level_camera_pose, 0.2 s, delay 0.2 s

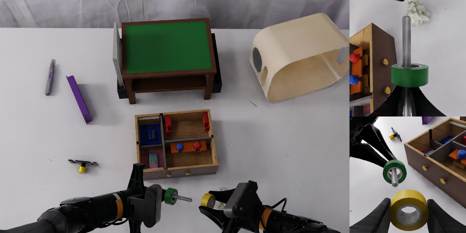R 80 865 216, -80 45 40, 52 19 83, 37. L -33 889 242, 69 63 36, -6 54 -84, 7. Camera 972, 0 89 45, 100 0 0
R520716304420545540552519583037 L492722310569563536494554416007

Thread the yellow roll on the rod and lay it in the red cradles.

R516714304413538532545534582000 L492722310569563536494554416000
